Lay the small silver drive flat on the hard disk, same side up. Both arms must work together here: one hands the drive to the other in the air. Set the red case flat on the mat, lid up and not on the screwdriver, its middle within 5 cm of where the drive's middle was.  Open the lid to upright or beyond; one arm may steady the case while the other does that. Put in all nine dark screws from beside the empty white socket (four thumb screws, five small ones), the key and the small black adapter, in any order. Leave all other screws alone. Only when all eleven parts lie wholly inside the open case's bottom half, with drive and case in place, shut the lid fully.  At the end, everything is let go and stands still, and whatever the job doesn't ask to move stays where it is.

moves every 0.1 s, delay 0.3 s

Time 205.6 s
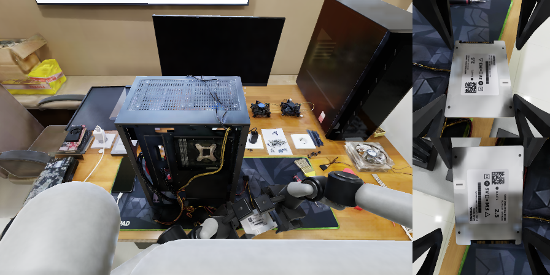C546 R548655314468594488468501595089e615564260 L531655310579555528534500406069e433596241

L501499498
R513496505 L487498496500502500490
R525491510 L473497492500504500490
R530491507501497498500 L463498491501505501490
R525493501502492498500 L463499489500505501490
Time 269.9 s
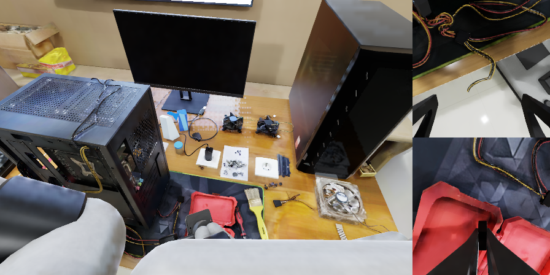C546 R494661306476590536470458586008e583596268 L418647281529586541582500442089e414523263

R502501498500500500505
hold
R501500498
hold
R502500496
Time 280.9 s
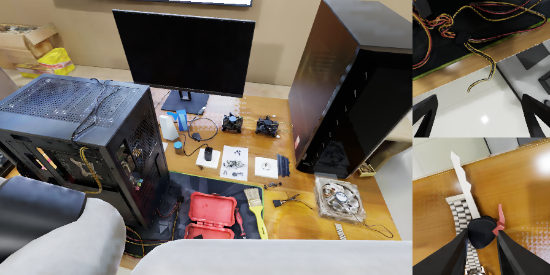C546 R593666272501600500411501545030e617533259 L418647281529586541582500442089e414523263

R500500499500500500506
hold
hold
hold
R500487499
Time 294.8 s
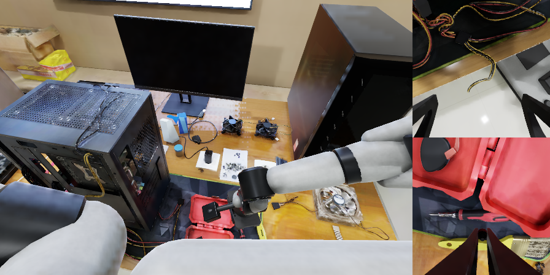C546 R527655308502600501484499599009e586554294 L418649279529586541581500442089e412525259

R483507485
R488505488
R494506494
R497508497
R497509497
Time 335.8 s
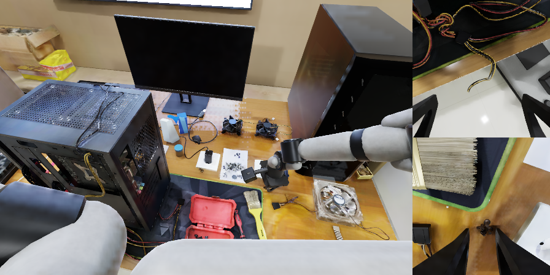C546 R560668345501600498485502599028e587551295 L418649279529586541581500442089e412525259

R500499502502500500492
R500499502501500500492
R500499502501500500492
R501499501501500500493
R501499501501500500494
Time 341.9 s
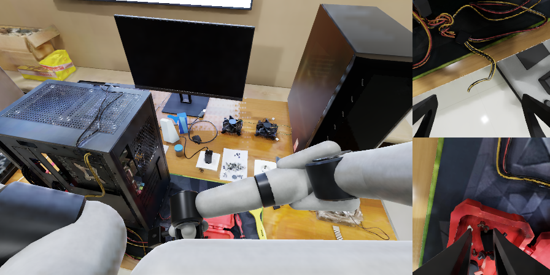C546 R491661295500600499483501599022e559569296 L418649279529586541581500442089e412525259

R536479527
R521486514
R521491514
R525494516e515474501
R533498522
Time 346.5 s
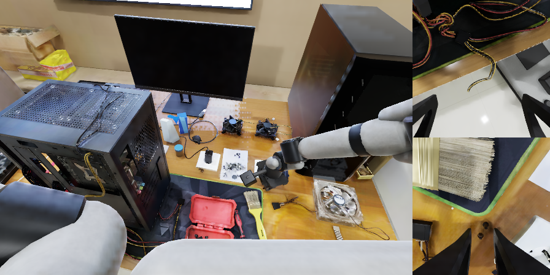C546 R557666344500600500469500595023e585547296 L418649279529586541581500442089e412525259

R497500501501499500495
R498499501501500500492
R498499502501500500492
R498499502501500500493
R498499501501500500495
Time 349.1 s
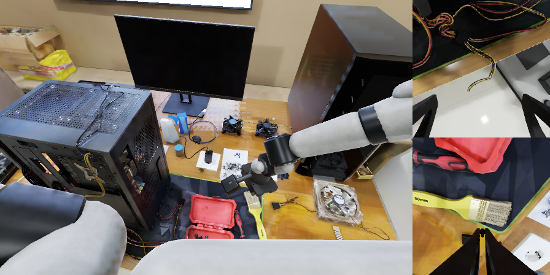C546 R539647326501600500469500595005e586534295 L418649279529586541581500442089e412525259

R475512474
R474514474
R474515474
R474514474
R484508484
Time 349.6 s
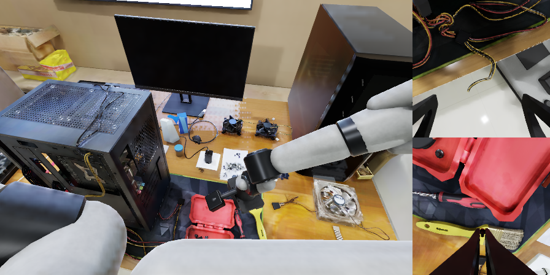C546 R527651315501600501469500595005e581540298 L418649279529586541581500442089e412525259

R486507486
R487507489
R485509485
R488505489
R494506495
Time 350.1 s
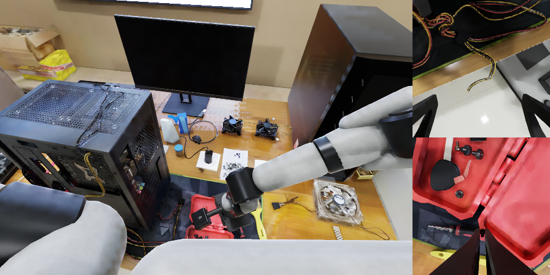C546 R519656307501600500468500595005e577548299 L418649279529586541581500442089e412525259

R496508498
R496509497
R495507496
R496506498
R497506498
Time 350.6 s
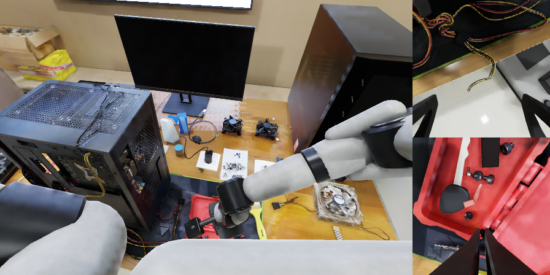C546 R515660303500600499468501595005e574554299 L418649279529586541581500442089e412525259

R497506498
R498505498
R498502500500500500514
R500500502501500500508
R500500502501500500505
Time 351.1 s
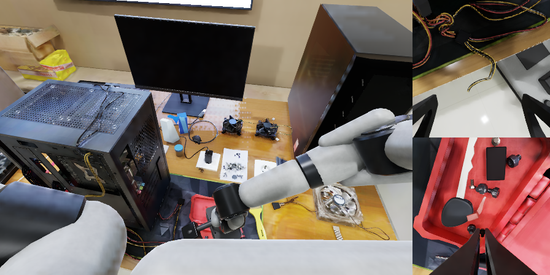C546 R513663301500600499468501595005e572557299 L418649279529586541581500442089e412525259

hold
hold
hold
hold
hold
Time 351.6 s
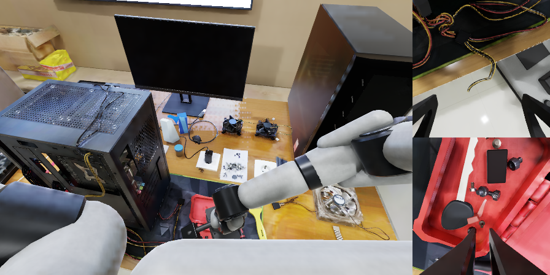C546 R513664301500600500468500595014e573556299 L418649279529586541581500442089e412525259

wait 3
R500489500
R500479500
R507475508
R519478520500502499500
R526480524499504499500
R523479521498503500500
R522482520498503500500
R524484522499503500500
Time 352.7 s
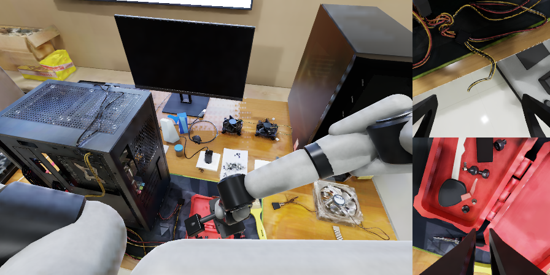C546 R518654307501600501470499595014e576549299 L418649279529586541581500442089e412525259

R525490523499503500500
R527495524499503500500
R526502525499503500500
R526506524499503500500
R524509522
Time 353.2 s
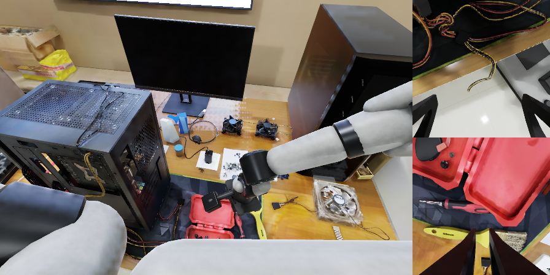C546 R529649318501600500474500596014e583539297 L418649279529586541581500442089e412525259

R524511521498503500500
R524512521498503500500
R523512520498503500500
R524512519499503501500
R523512520
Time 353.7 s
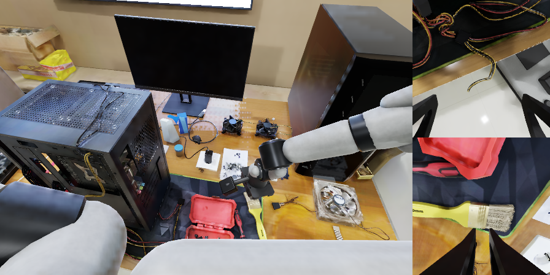C546 R542654331501600501478500598014e586539296 L418649279529586541581500442089e412525259

R523511517498502500500
R519509514498502500500
R512507511
R506504505
R504503503498501501500
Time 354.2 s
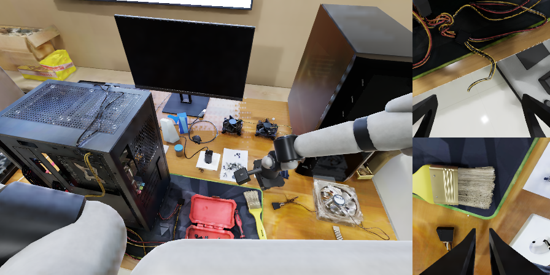C546 R554659341502600501482499598014e587542295 L418649279529586541581500442089e412525259

R502503504
R505503505
R505503503
R502502502498500500500
R502502502
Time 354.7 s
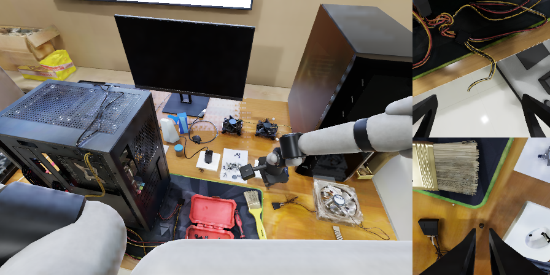C546 R558661345501600501484499599014e586544296 L418649279529586541581500442089e412525259

R502502503499500501500
R502502502
hold
hold
R498499498
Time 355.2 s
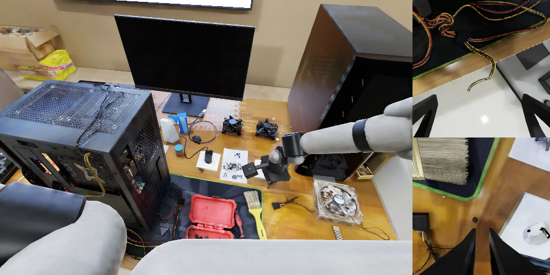C546 R560663347502600501485499599014e586545296 L418649279529586541581500442089e412525259

R498499499
hold
hold
hold
hold
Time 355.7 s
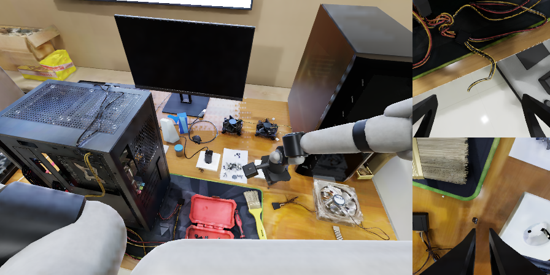C546 R560663347501600500484500599014e586546296 L418649279529586541581500442089e412525259

R500504496
R501508494500501500500
R501509493
R502507495
R501505499
R502507500
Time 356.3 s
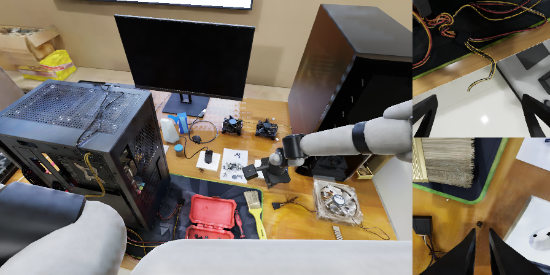C546 R560665345500600498484502599014e586547296 L418649279529586541581500442089e412525259

R502508501
R500507501
R498503502501500500495
R497500503501500501495
R498499503501500501495
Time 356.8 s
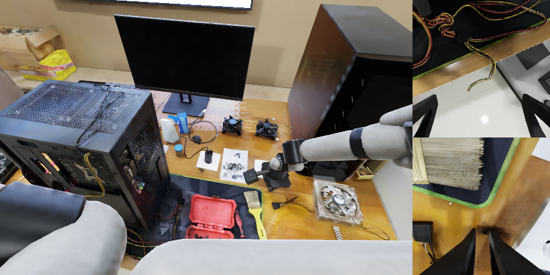C546 R561668344501600498485502599014e586549295 L418649279529586541581500442089e412525259

R499499502501500500495
R500500501501500500495
R500499501501500500495
R500499501501500500495
R500499501500500500506
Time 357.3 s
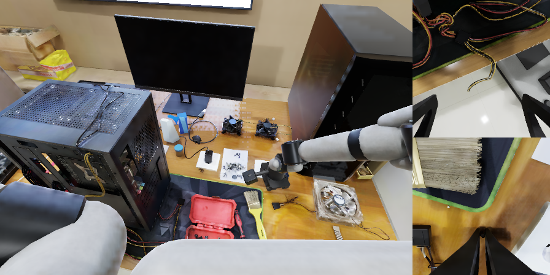C546 R560669344501600498485502599005e585550296 L418649279529586541581500442089e412525259

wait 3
R500486500
R500474500
R488464488
R481463474
R472466464
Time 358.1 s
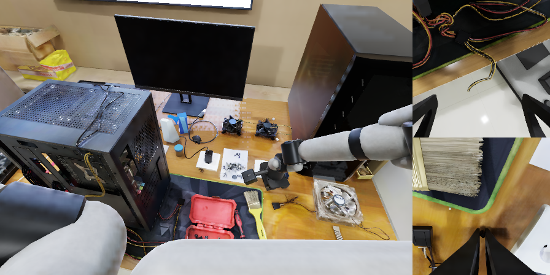C546 R559667344500600499484501599006e586548295 L418649279529586541581500442089e412525259

R472468466
R478474473
R482482477
R482492475
R480498471500501500500
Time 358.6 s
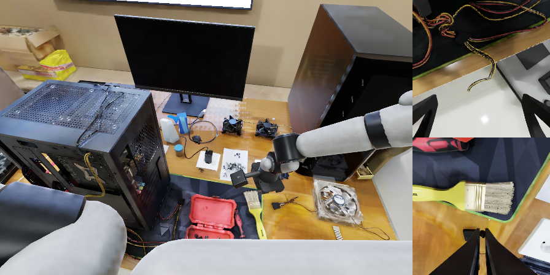C546 R545649329500600499484501599006e589536294 L418649279529586541581500442089e412525259

R478505472
R475510469
R476513470
R476514470
R477514471
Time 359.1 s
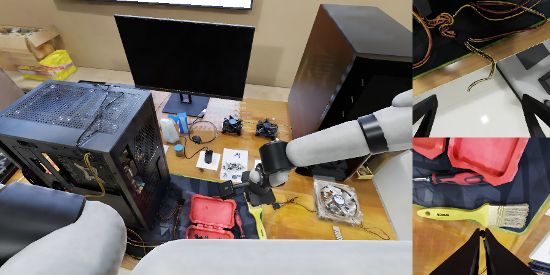C546 R537648319501600500485500599006e588537294 L418649279529586541581500442089e412525259

R476514470
R484508482
R485507484
R487506486
R485508481
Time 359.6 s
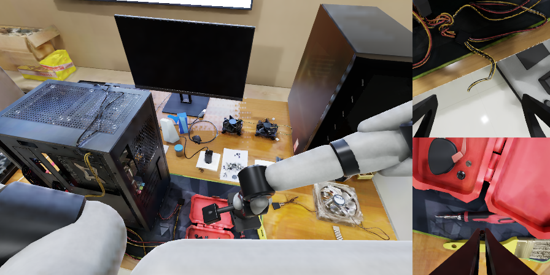C546 R526655306501600499485501599006e584549296 L418649279529586541581500442089e412525259

R490505486
R495506493
R497508496
R497509496
R496507494
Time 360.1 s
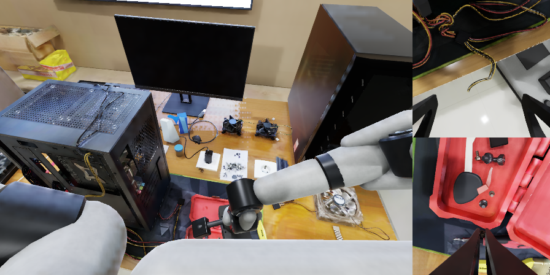C546 R520659299500600499484501599006e580556296 L418649279529586541581500442089e412525259

R497506496
R498506497
R498506497
R498505498
R499503498501500499514
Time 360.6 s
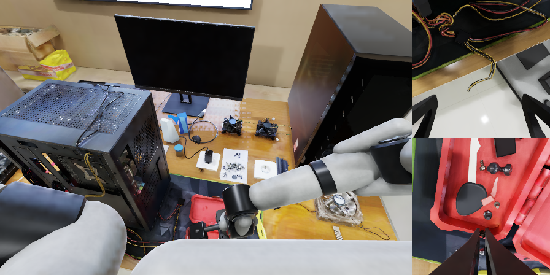C546 R519662297500600499485501599006e579560296 L418649279529586541581500442089e412525259

R500501500501500499509
R501500500501500499505
hold
hold
hold
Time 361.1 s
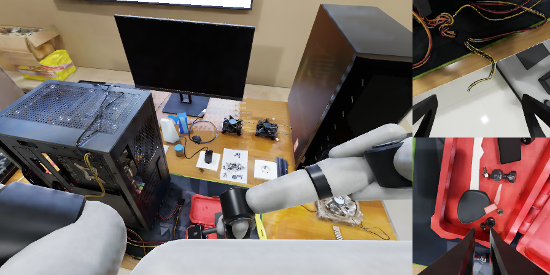C546 R518664297500600499485501599015e578562295 L418649279529586541581500442089e412525259

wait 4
R500489500
R500479500
R499476506496505505529
R501480517493511509529
R504483520491513510518
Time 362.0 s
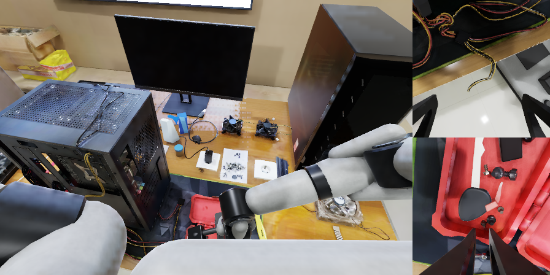C546 R518662296501600500485501599014e579561295 L418649279529586541581500442089e412525259

R503483515490513509500
R500483513490513510500
R500483515491513511500
R502486516489511509500
R502489518487509508500
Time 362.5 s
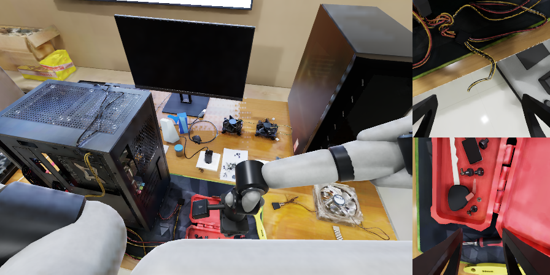C546 R517652304484598489504512599042e587554294 L418649279529586541581500442089e412525259

R503492524485505506500
R503493525482502504500
R503495527482500503500
R497494527484499504500
R497496516490499503500
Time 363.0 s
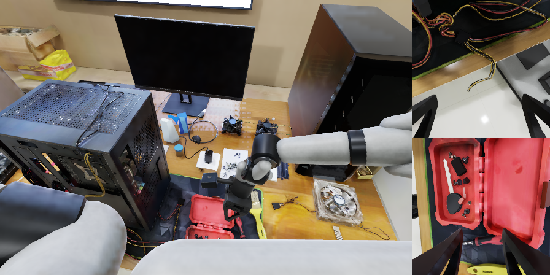C546 R520648314471590469516537592042e589550294 L418649279529586541581500442089e412525259

R497496513491499502500
R496496512489498503500
R499497517490499503500
R497497510493499503500
R496500504495499502500
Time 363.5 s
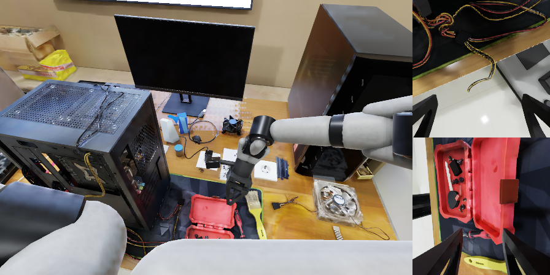C546 R520647324468581451514556582042e581550299 L418649279529586541581500442089e412525259

R496504501496499502500
R497505501497499502500
R498504501497499501500
R498503502497500501500
R497503502497500502500
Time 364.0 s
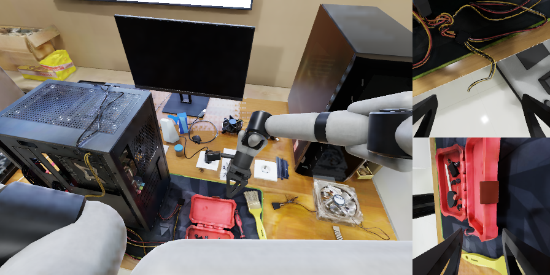C546 R521649328466576445513562578042e575552301 L418649279529586541581500442089e412525259

R497502500498499502500
R497500499
R497497499
R498497500
R499497500
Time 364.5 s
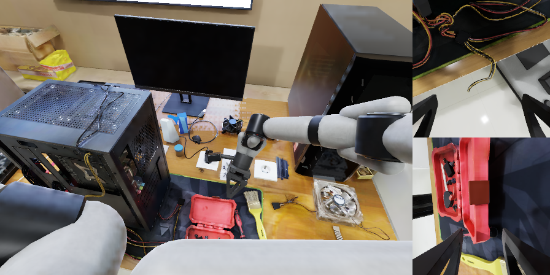C546 R521651329466575443513564576042e572555301 L418649279529586541581500442089e412525259

R499497500
R499498500
hold
hold
R498506494
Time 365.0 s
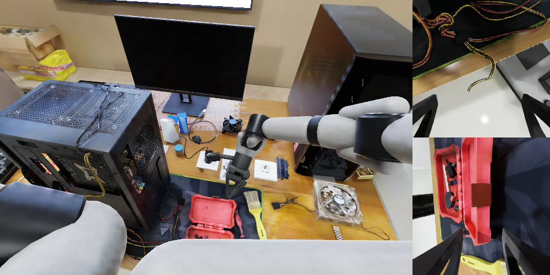C546 R520651328466574442512565575042e572556301 L418649279529586541581500442089e412525259

R496513488
R495519483
R495520481
R497513488500500500495
R498505495500500500495
R499501500500500500492
R500500501501500500492
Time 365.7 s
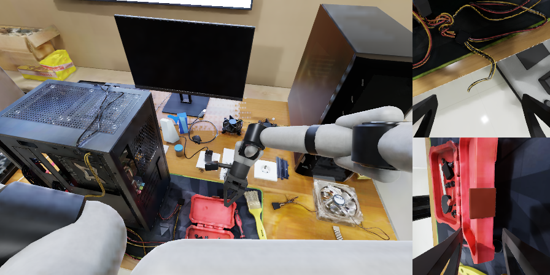C546 R518657323466573442511565575041e572559300 L418649279529586541581500442089e412525259

R499500500501500500492
R500499500500500500492
R500500501500501500492
R500500500500501500492
R500500500500500500492
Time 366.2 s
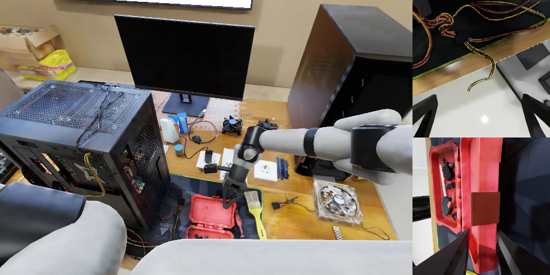C546 R518658322465573441511565575026e572560300 L418649279529586541581500442089e412525259

R500499500500500500494
R500499500500500500495
R500500500500500500495
R500495498508500499506
R500491496516500498500
